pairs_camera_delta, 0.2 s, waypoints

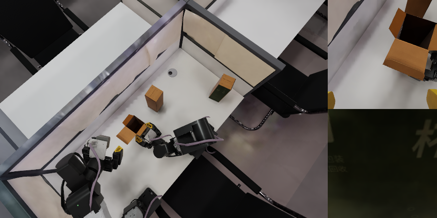R -115 115 938, -79 -48 38, 58 -79 20, 66. L -219 146 702, 13 -48 87, 98 19 -4, 79. Camera 1009, 0 -26 -97

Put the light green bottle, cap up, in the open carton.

R: position x=+0 y=+0 z=+0 rotation rx=+0.0 ry=+0.0 rz=-0.1 grip=-3 | L: position x=-26 y=+38 z=+8 rotation rx=+1.4 ry=-1.9 rz=-12.6 grip=+1
